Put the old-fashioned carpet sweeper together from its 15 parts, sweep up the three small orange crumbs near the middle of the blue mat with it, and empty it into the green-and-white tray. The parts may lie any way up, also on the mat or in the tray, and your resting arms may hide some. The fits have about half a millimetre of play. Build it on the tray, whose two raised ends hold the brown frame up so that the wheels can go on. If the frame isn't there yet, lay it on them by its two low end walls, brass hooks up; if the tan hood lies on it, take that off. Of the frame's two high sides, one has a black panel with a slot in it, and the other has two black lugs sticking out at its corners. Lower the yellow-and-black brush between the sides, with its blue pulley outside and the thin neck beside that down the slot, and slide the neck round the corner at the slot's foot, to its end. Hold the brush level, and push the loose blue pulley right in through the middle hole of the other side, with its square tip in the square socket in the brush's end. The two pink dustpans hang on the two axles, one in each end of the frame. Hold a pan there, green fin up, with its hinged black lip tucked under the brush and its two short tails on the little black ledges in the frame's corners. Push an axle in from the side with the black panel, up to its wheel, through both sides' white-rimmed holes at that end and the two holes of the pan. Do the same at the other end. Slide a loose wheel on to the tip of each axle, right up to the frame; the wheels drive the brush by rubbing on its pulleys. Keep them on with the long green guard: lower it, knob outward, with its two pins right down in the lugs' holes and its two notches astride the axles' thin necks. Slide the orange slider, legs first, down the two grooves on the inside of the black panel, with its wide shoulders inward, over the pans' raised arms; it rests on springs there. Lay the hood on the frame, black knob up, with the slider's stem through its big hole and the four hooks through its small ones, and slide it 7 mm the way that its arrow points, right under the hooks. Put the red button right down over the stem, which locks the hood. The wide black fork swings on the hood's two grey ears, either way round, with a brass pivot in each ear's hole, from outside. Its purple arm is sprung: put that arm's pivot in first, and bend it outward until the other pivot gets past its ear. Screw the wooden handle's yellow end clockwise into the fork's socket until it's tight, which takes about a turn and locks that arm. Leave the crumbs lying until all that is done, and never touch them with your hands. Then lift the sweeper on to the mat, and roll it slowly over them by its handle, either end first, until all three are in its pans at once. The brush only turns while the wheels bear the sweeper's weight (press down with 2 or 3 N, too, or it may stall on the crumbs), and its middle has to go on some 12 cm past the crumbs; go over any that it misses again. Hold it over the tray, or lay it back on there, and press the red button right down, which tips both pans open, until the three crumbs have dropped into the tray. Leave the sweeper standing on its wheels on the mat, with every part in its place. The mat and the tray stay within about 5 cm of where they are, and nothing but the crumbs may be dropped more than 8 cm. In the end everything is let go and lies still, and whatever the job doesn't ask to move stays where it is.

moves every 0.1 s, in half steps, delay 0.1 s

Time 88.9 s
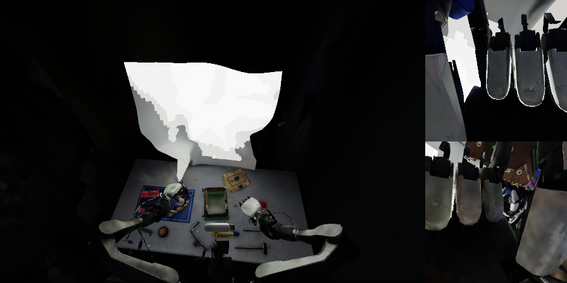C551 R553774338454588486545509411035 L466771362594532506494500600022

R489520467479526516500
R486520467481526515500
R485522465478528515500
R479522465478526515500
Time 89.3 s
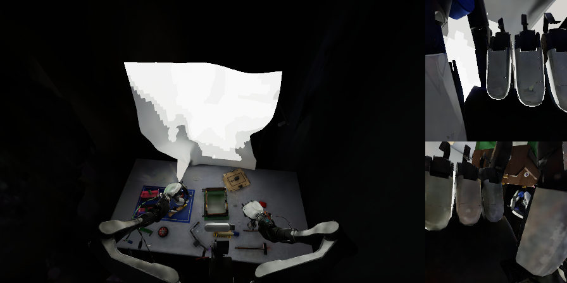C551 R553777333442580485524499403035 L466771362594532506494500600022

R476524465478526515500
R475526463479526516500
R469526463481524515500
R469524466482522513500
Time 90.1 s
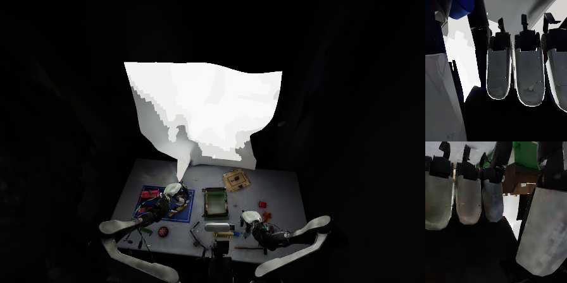C551 R545785322427567489495478403035 L466771362594532506494500600022

R482508489494508505500
R482506489496506504500
R483506491496504504500
R482506489496504504500
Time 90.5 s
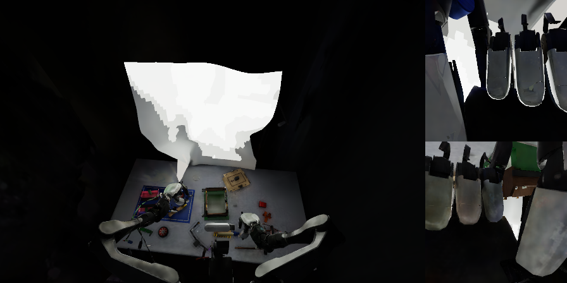C551 R543787321424564491490474404035 L466771362594532506494500600022

R486506491497504506500
R492504494
R497502494
hold
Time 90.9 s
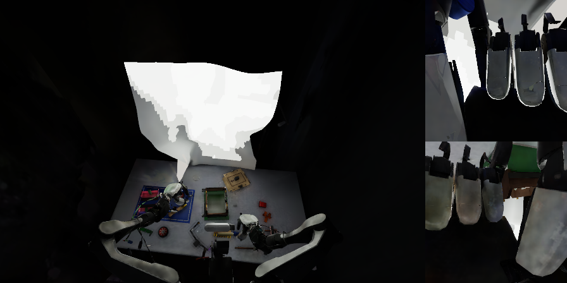C551 R541788319422562491488472405035 L466771362594532506494500600022

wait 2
R501518499499500499496
R500532500
R500536500
R501532501
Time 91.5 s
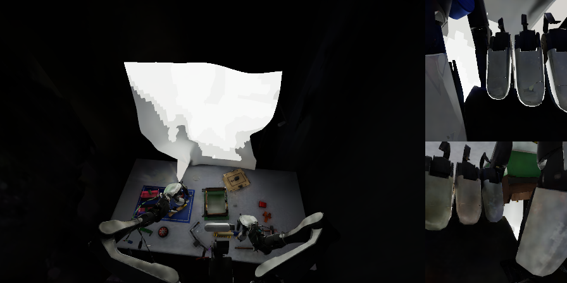C551 R540792319422562491489472405035 L466771362594532506494500600022

R503526500
R503520500
R500518500
R500518500
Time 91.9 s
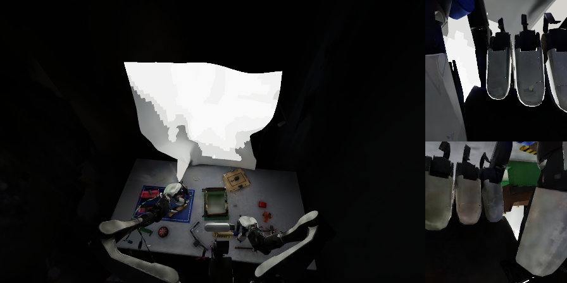C551 R541795319422562491489472405035 L466771362594532506494500600022

R500518500
R501516499
R501510501501502499467
R501506501501502499467
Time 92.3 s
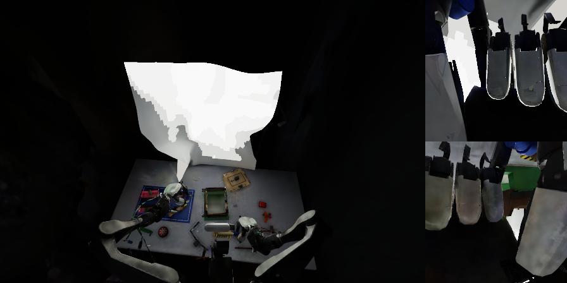C551 R540798319422562491488472405023 L466771362594532506494500600022

R500502500500500500480
R501502499499500499489
R503502500499500499489
R503502500500500500489
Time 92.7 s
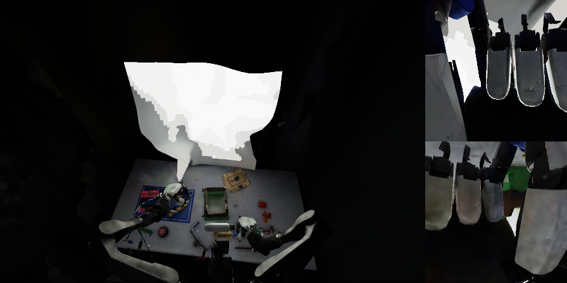C551 R540798319422562492488473405016 L466771362594532506494500600022

hold
hold
hold
hold
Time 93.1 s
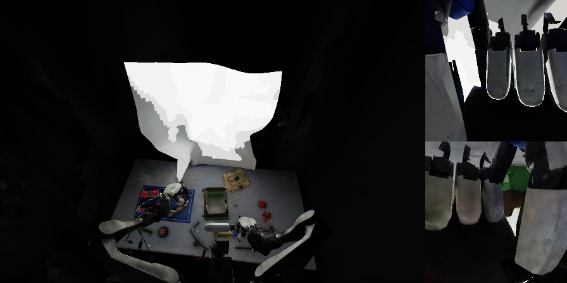C551 R540798319422562492488473405016 L466771362594532506494500600022

R500472500 L520520501
R500440503 L540542499501500501490
R496430504 L551548497500500500490
R489422518511496503490 L559552490497502500490
R488422522514496504490 L556554487497500503490
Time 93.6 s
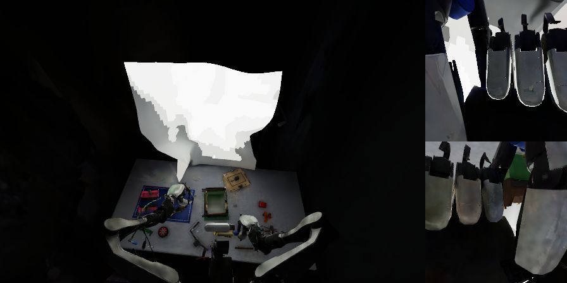C551 R541790320423563491488472405016 L471777363594535507493498600022

R489424524515498502490 L552550488497500503490
R489426532518498502490 L537530490
R487426536521496502490 L519514494
R485428540522496504490 L504504499
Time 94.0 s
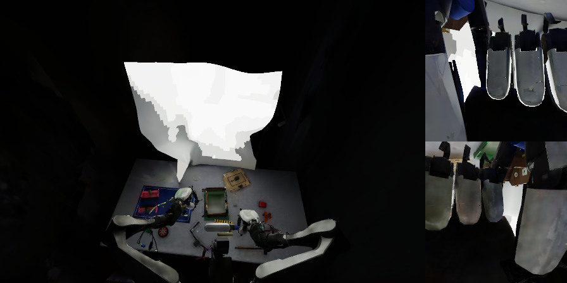C551 R540778325424565495490482402016 L479784361593536506494500600022

R485432546527496503490
R483436550530496503490
R487444545527496503490
R485452552530496503490
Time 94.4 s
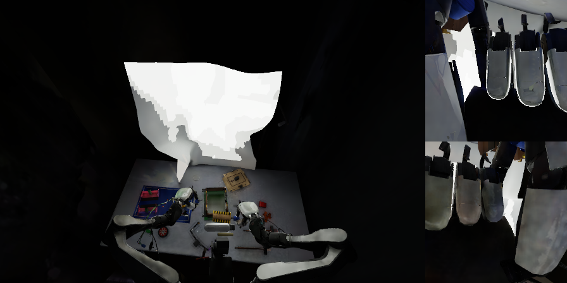C551 R538766333424564504494498400016 L479784361593536506494499600022

R483456559532494503490
R487470545523496501490
R487484545523496501490
R483488556531494501490
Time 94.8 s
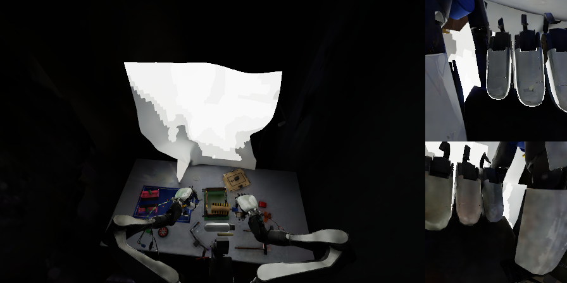C551 R536759343424563513498518402016 L479784361593536506493499600022

R483502564534494502490
R487516557531496501490
R489518542523496501490
R490522531515498502490
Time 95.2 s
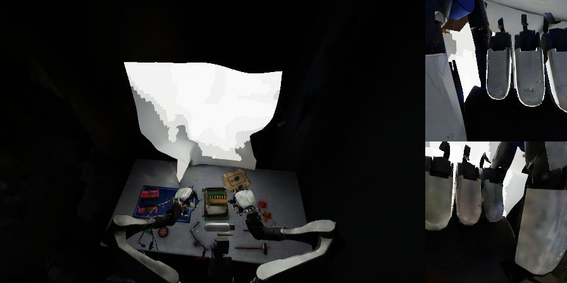C551 R533760354423560523502538408015 L479784361593536506493499600022

R490520525513498502490
R490520522511498501490
R492516518510498502490
R492512515508498503490
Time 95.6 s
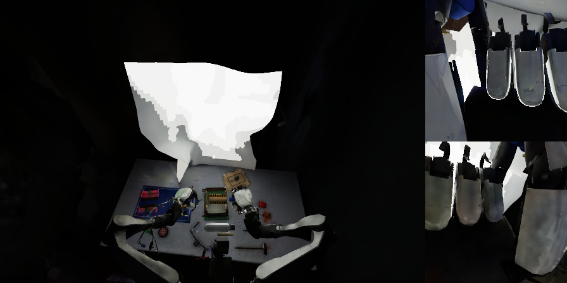C551 R533764358423558526503544410015 L479784361593536506493499600022

R494508514507498502490
R494506511507498502490
R492506510508498503490
R492508510507498502490
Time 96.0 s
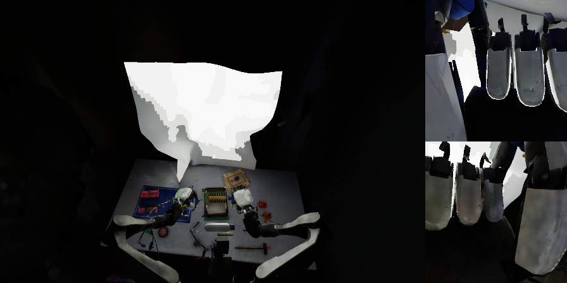C551 R532766360423557528504548412015 L479784361593536506493499600022

R493504507
R494498503
R496494501
R494494500
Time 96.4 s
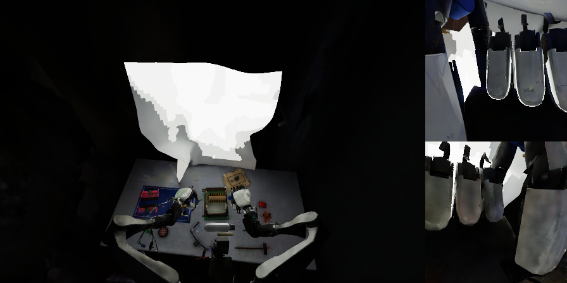C551 R532768361423557529504549413015 L479784361593536506493499600022

R494494500
R494494500
R497496500
R497498500
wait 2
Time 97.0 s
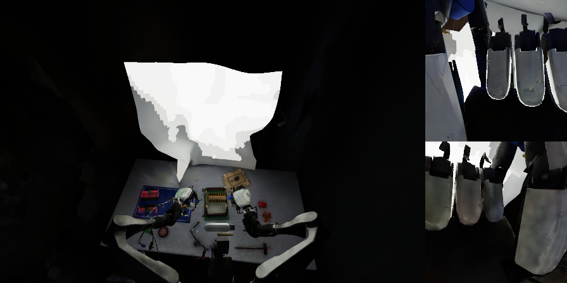C551 R532767361423556529504550413015 L479784361593536506493499600022

hold
R499508499
R499516499499498499490
R499518499496496498490
R501518501
R501516501
